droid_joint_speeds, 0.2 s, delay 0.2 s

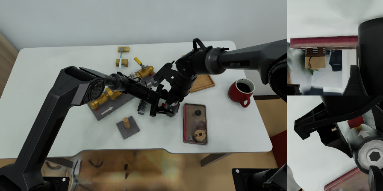R joints 32 112 -61 -3 37 -16, 298 -109 140, 6 7 -100, 74 -67 0, 12. L joints -29 157 -95 -86 58 -34, 305 -100 50, -26 -84 -47, 95 -30 0, 50. Camera -10 0 728, 48 2 -87, -3 -100 -3

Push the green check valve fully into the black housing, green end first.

[-0.33, -1.03, 0.63, -0.15, -0.01, 0.56, 0.89, -0.01, -0.39, 0.26, 0.09, -0.01, -0.16, 0.91]
